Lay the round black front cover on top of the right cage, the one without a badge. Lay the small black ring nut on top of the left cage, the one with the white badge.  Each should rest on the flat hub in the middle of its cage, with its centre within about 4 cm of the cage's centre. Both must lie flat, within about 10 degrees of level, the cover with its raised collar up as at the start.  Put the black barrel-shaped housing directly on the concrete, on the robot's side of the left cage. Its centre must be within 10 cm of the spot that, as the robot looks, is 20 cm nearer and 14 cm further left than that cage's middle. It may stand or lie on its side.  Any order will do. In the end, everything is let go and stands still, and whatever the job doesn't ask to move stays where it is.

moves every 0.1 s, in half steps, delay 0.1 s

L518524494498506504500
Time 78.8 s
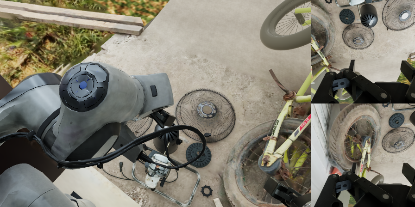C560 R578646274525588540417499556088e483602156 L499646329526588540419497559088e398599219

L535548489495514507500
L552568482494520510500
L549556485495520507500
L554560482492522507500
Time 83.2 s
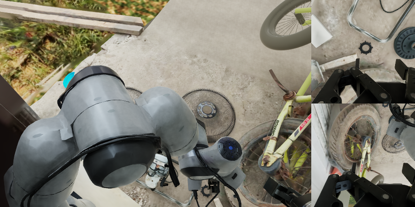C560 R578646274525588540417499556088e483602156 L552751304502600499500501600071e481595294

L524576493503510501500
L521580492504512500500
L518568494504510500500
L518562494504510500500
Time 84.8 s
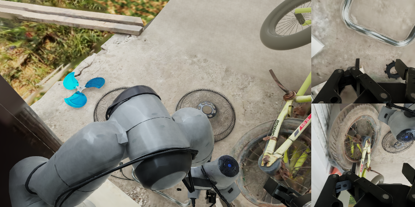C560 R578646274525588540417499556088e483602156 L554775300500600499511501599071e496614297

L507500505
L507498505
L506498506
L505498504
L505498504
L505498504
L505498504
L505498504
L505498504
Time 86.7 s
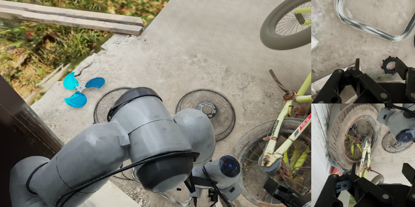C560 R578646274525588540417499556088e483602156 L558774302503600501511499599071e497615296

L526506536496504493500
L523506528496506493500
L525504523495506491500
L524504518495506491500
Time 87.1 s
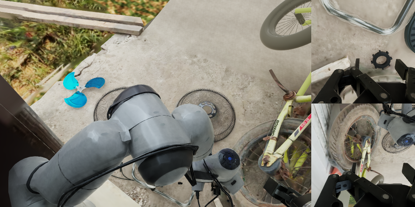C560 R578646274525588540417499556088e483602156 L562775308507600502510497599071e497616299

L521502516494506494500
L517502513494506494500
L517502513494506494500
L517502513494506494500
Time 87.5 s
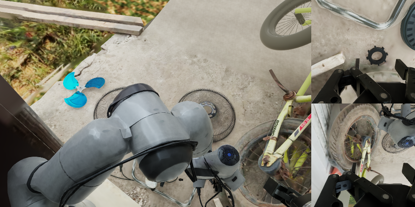C560 R578646274525588540417499556088e483602156 L565775311510600501510498599071e497618301

L516502512495504496500
L511502507495504496500
L508502502496506498500
L503502498496506498500
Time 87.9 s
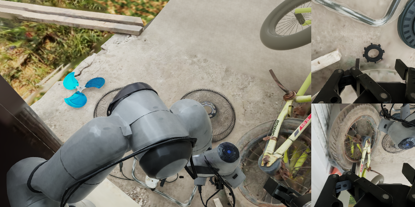C560 R578646274525588540417499556088e483602156 L566775313512599501510498599071e496619302

L503500498496506498500
L502500499496506498500
L502500499495506499500
L502500499495506499500
L502502499495506499500
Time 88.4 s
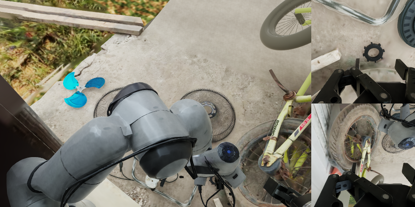C560 R578646274525588540417499556088e483602156 L567775313512599501510498599071e496619303

L500502500497504499500
L500502500497504499500
L502500499497504499500
L502520499497504499500
L502534499497504499500
L502544499497504499500
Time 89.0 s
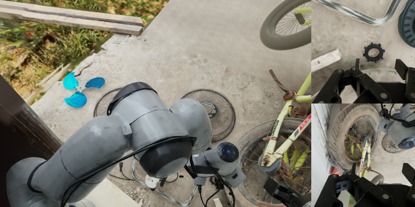C560 R578646274525588540417499556088e483602156 L567775313512599500510498599071e497620303

L503540501
L505538504
L506532503
L506526503499506498500
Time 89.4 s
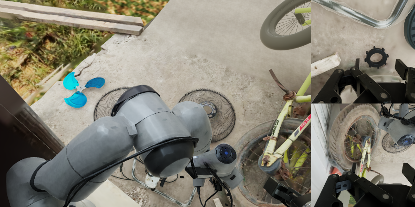C560 R578646274525588540417499556088e483602156 L566781312512599499510499600071e498624304

L506518503500506500500
L505516504500506500500
L505516504
L502520503500506500500
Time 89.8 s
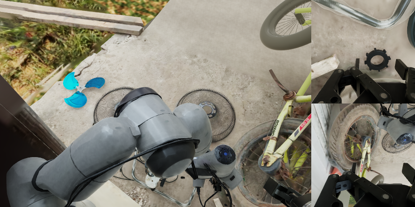C560 R578646274525588540417499556088e483602156 L567784312512599499510500600071e499626304

L502520503500506500500
L502516503500506500500
L504510502499506498500
L504506502501506497460
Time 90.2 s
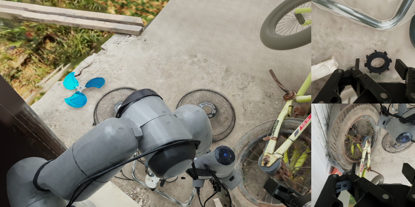C560 R578646274525588540417499556088e483602156 L567786312512599499510500600071e500628305

L502502503502506499460
L502502503500506500460
L501502502500506500460
L501502502500506500460
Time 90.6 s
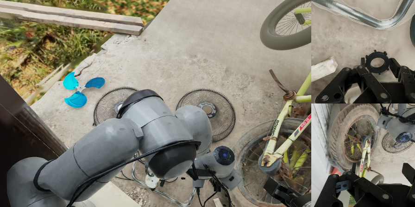C560 R578646274525588540417499556088e483602156 L567786312512599499510499599052e500629304

L501502502500506500460
L501502502500506500460
hold
hold
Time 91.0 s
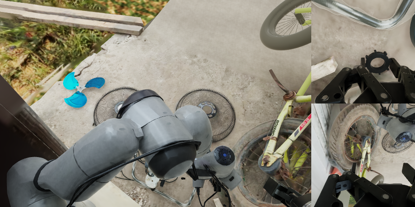C560 R578646274525588540417499556088e483602156 L567786312512599499511499599052e500629304

hold
hold
hold
hold
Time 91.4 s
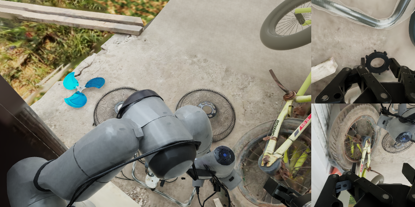C560 R578646274525588540417499556088e483602156 L567786312512599499513499599052e500629305

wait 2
L496472505
L495442507
L493412511
L489410509
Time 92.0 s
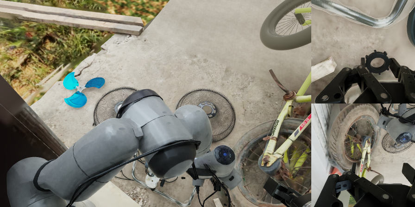C560 R578646274525588540417499556088e483602156 L568785314513599500513499599052e499628305

L477396509
L467390510
L468380512
L467398507
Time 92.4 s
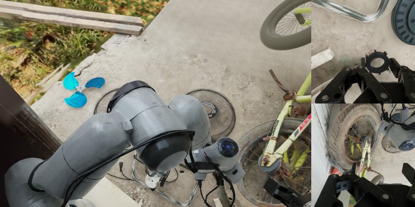C560 R578646274525588540417499556088e483601157 L569774317514599500513498599052e495620306

R495522519498502501500 L459402517498490504490
R488544539495504503500 L453408523496482505490
R483564558494506506500 L451406531496476505490
R485558557494506506500 L456418523496480505490
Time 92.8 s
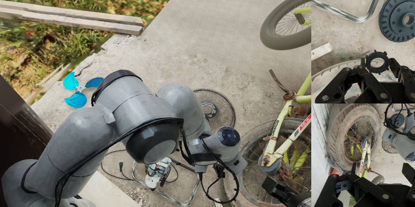C560 R577650276525589538418499557088e484599158 L566762323513599500507499600052e488611307

R483562563495506507493 L454422532497478506490
R483562566495506507493 L450424538497474506490
R481568571493506508494 L448424546497468506490
R481556559495506507500 L454434536498474504490
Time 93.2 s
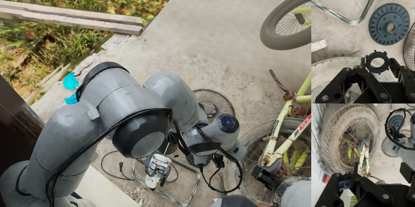C560 R575658283524591534419499559082e488593164 L563754330512599501498499600052e483605308

R482558561495506507500 L453434539498472504490
R482560564495506507500 L453434539498468504490
R478562570496506509500 L450430545496464505490
R481552562496506509500 L456438535498470504490
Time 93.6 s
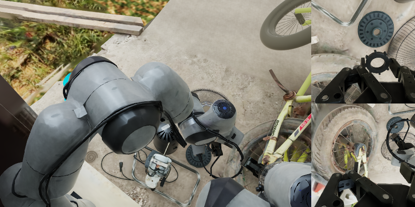C560 R573667291523592531421500561082e494585172 L559748339511599502486499599052e478601308

R483554566496506509493 L453434539498468504490
R483554570493506508493 L452434541498466504490
R482560577493508508493 L448430546496462505490
R484550567495506507500 L457440537498468504490
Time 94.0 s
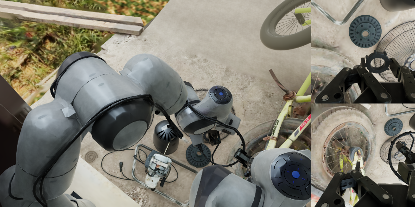C560 R570676298521594527422499563075e499580183 L555741348509600503473500596052e474598308

R486554571496506509500 L452438541498468504490
R487556570496508509500 L451438542499466505490
R486562575493508508500 L444436551499462505490
R489552564495508507500 L452442541498468504490
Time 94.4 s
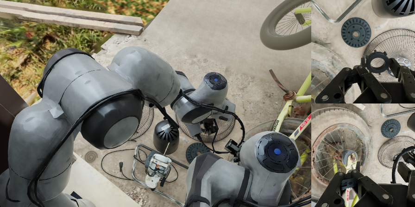C560 R567685306518595524424499564075e506576195 L549735356507600504461500592052e470594307

R491556565494508506492 L452444537498466504490
R496560565494508506492 L451448531498464504490
R495568568491508505493 L447448533496460505490
R499556558493506504500 L456454523497466502490
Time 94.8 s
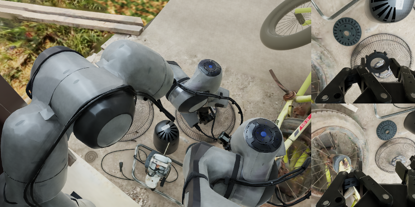C560 R564694314515597520426498567067e513574207 L543729364505600504448499586052e466592306

R498562561493506504500 L454454524497466502490
R498566561493506504500 L451454524497464502490
R495572563493506504500 L444452528495460503490
R495560556495506503500 L454456520497466502490
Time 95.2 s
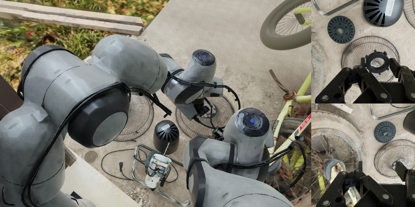C560 R562705322513598515428499570067e521575221 L536725371503600503435500576052e463590306

R494566557494506506492 L450454522497466502490
R494570554494506506492 L447456519497464502490
R492576558492506507492 L441454522495460503490
R492564551494506506500 L449458516495466503490
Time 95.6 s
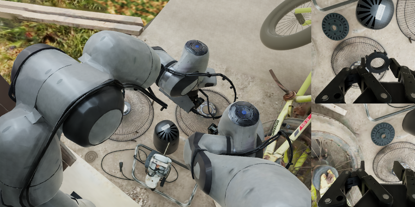C560 R560715328510599511430499572059e529579232 L529721376502600503425499566052e461589305

R489570553496504505500 L447456517497466502490
R488574551495502503500 L447456517497464502490
R487582549495502503500 L440456521495460503490
R492570542 L450460513497466502490
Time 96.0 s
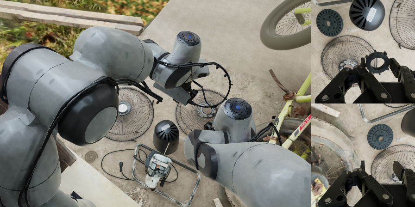C560 R558724333507599508431499573059e535583241 L523718381500600502418499557052e459588305

R494574541497502502500 L465466504497476502490
R494578541 L484474493497484499490
R493586539498500501500 L494478485497488499490
R492572535 L497480483497490499490
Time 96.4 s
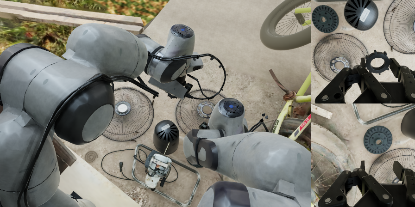C560 R556736337505600506432499573059e540590251 L518716384499600502413499550052e457587305

R493578532497500502500 L495480484497490499490
R494582529 L495480484497490499490
R494586529497500502500 L495480484497490499490
R494574526 L495480484497490499490
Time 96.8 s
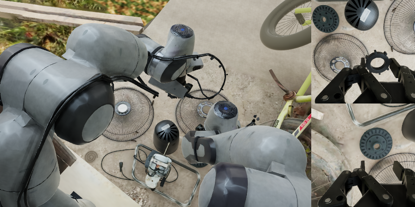C560 R554747339503600504432499573059e543597259 L518716384499600501413499549052e457587304

R494568522 L495480484497490499490
R498558520500500500500 L496482486500494500490
R499550514 L497484488
R501542513 L497488488
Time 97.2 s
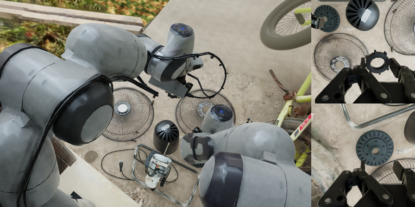C560 R552758341501600502432499573059e545605265 L518715383500600501412499548052e457586304

R501534513499500498500 L496488486
R502528511 L496488486
R502524511 L496488486
R502520511 L495488487
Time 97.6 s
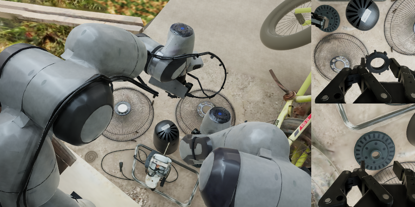C560 R551763341500600501432499573059e545609268 L518715383500600501412499548052e457586304

R501520509 L496488486
R501520509 L496490486
R502516508 L496492486
R503510510 L496494486
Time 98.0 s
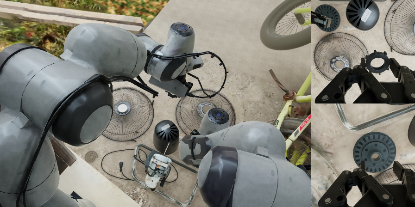C560 R551766342500600501432499573059e545611270 L518715383500600501412499547052e457586304

R505506509 L496494486
R505502509 L496494489
R505500509 L497494490
R504500507 L497496495
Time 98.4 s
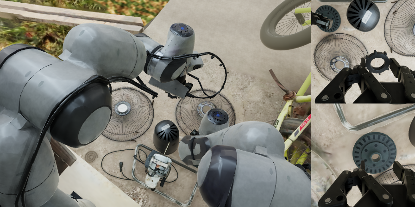C560 R551767342500600501432499573059e545612271 L518714382499600501411499546052e456586303

R504500507
R504500507
R504500507
R504500507
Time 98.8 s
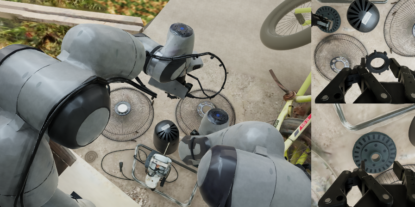C560 R551767342500600501432499573059e545612271 L518714382499600501411499546052e456585302

R503500505
hold
hold
hold
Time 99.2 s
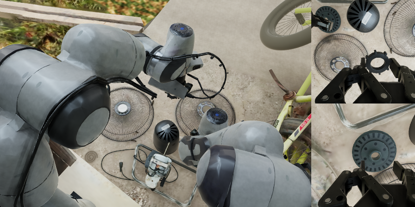C560 R551767343501600502432500573059e545612271 L518714382499600501411499546052e456585302

hold
L498504501497500499490e502502503
L493516500495500499490e506506506
L481534499491500496490e511510512
L468554500488502495490e518516519
L452576505484504493490e527524526
